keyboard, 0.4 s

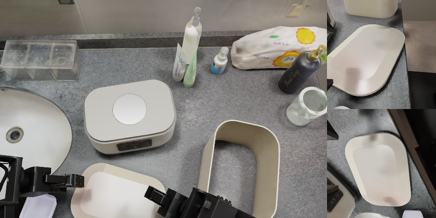R 27 719 81, -37 87 32, -82 -46 33, 69. L -195 758 118, 69 72 7, -72 69 -6, 68. Camera 854, 4 92 39, 100 -4 0

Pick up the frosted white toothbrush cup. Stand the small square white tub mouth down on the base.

R> d65 r62 w50 k9 e18 j7 L> a23 r21 s12 k10 q20 l18 z2
